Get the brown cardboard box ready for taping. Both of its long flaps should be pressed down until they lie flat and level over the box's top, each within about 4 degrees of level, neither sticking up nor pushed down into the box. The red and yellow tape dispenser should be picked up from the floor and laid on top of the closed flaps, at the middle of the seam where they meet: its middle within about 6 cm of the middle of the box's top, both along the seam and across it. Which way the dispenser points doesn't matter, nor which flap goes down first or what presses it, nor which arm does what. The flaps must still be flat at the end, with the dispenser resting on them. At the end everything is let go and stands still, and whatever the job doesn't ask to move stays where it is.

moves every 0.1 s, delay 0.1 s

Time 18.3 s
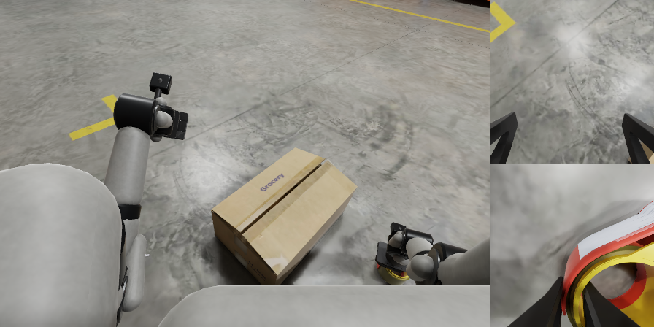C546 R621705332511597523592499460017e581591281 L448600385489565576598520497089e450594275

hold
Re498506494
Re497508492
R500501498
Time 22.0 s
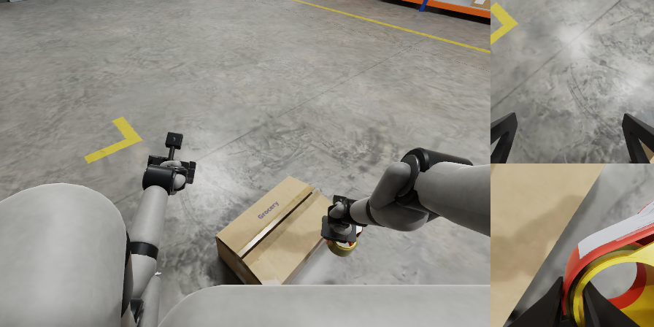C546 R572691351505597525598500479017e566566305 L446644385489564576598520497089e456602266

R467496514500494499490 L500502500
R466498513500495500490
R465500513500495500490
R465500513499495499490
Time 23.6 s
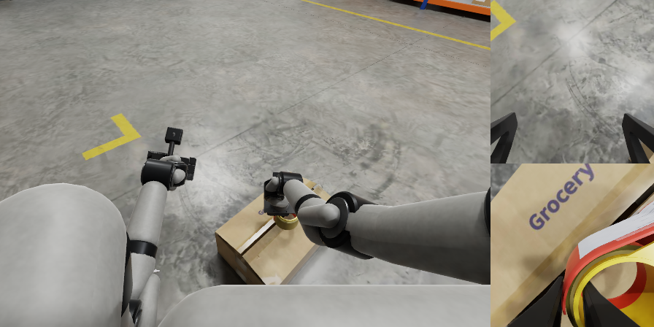C546 R530684368501597526600500496017e542580297 L448638385489565575598520497089e455601266

R493503503 L501496501
R494502504500499499490 L500497500
R494502504 L500497500
R494502504
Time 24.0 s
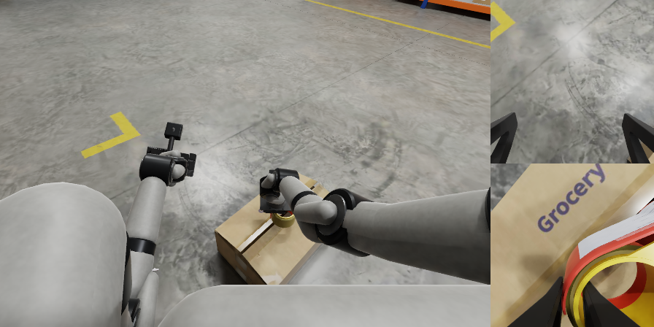C546 R527682369501597526600500496017e541579298 L448634385490565576598520497089e454601266

R497501502
hold
R502500501
R503499503e496500499 L500498500
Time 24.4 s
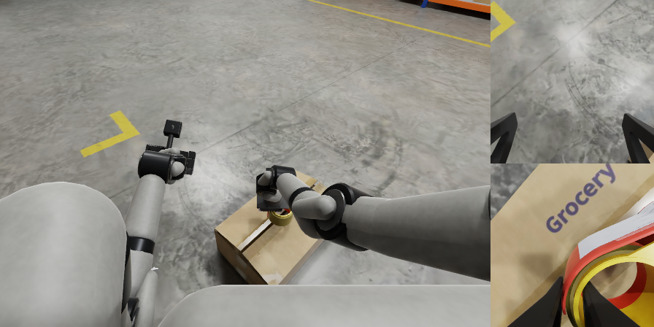C546 R525680369500597525600500497017e541578299 L448633385489565576598520497089e454601266

R503500502e495501498
R502500501e495501498
R502501501
R501500502e496501498
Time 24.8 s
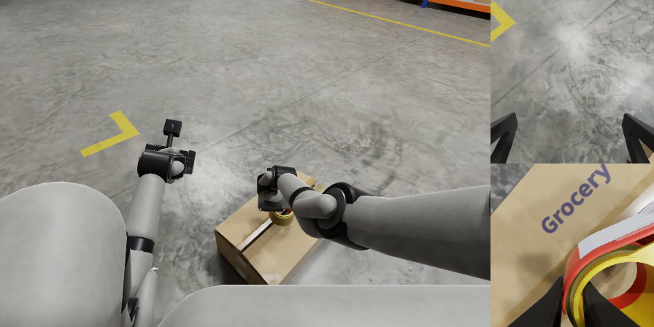C546 R527680370502597525600499497017e541578299 L448632385489565576598520497089e454601266

hold
hold
R497501499
R498501500
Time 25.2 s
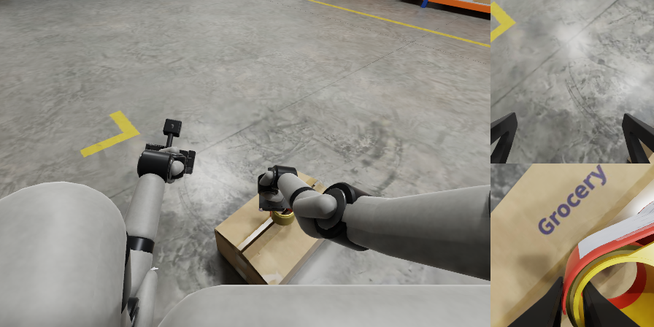C546 R527680370502597525600498497017e541578298 L448632385489565576598520497089e454601266

hold
hold
hold
hold
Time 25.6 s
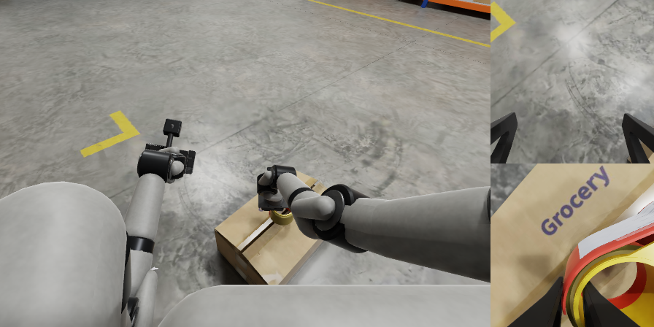C546 R527681370502597525600499497017e540579298 L448632385489565576598520497089e454601266

hold
hold
hold
hold
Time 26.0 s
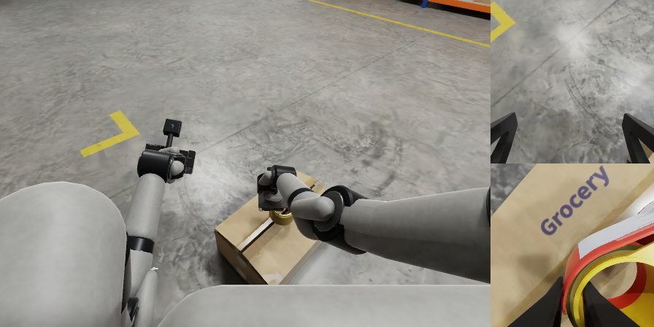C546 R527680370502597526600499497017e540579298 L448632385489565576598520497089e454601266

hold
R499503500
R498506502
R497508503
R499506502 L500503501
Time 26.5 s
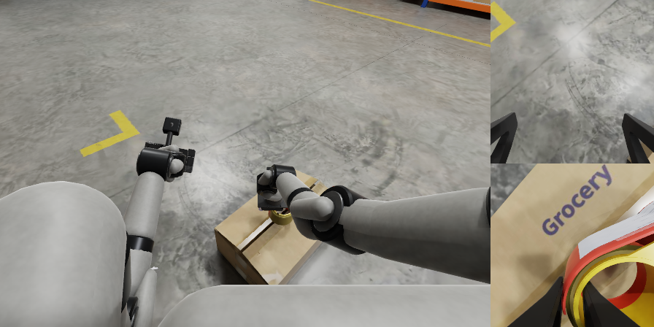C546 R526680370501597525600499497017e540578298 L448630385489564576598520497089e454600266

R501505502 L500503500
R501505502
R501507501e498506499
R500509500e498508500
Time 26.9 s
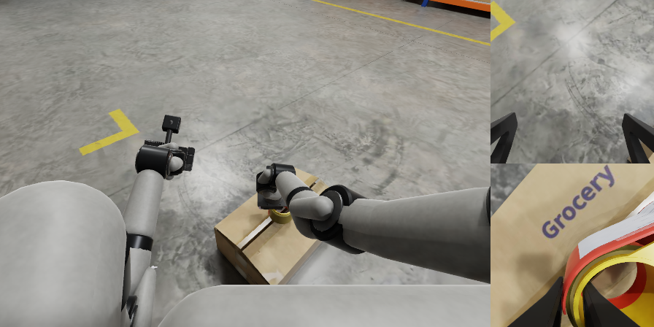C546 R527679370502597525600499497017e539579298 L448628385490565576598520497089e453600267

R499509500
R499508501
R500508501
R500509501
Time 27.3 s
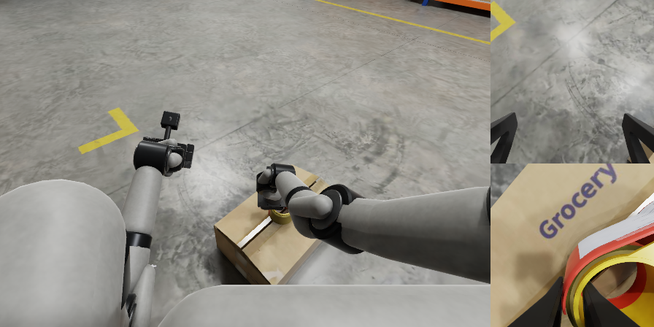C546 R526679370502597525600499497017e539578298 L448625385489565576598520497089e453600267

R500509500
R500509500
R500509500
R500509500
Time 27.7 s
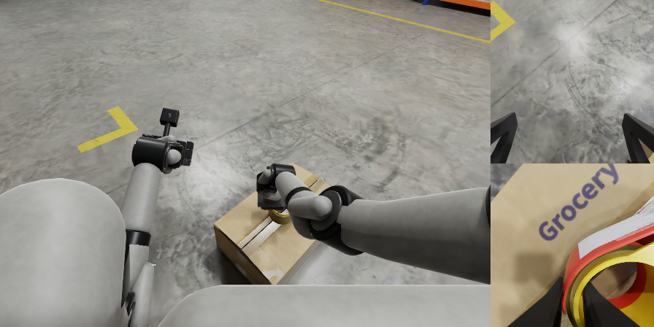C546 R526680370502597525600499497017e539579298 L448622385489565576598520497089e453599268

R500507500
R500507500
R500506501
R500507501
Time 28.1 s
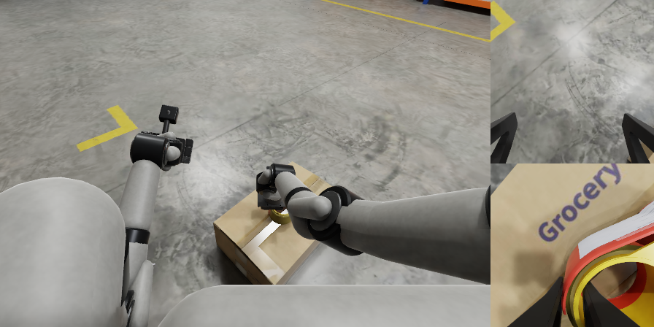C546 R526680370502597525600499497017e538579297 L448620385489565576598520497089e452599268

R500506501
R500506501
R500506500
R500506500
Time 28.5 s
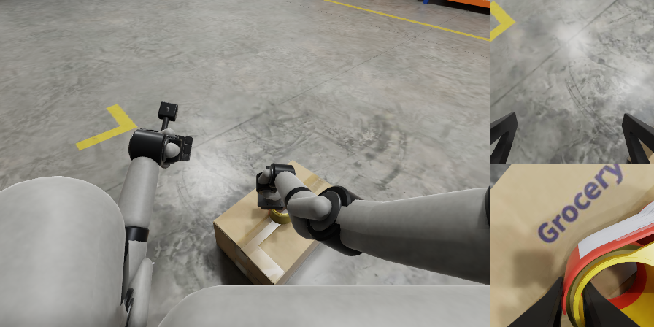C546 R526679370502597525600499497017e538579297 L448619385489565576598520497089e452599269

R500506501
R500507501
R500500500
R500500500500500500490
